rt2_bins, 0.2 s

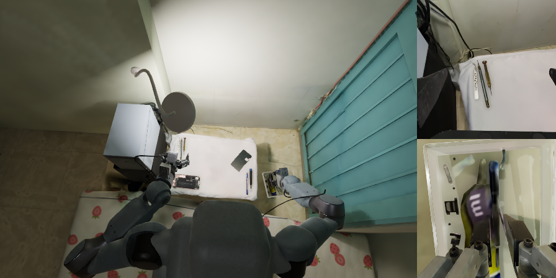R 402 -392 18, 23 5 -97, 19 -98 0, 16. L 425 209 472, 82 -12 -56, -16 -99 -2, 101. Camera 35 45 1596, 38 1 -92, 6 -100 1

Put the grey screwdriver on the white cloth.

0 128 128 126 128 128 129 255 128 128 128 128 128 128 0
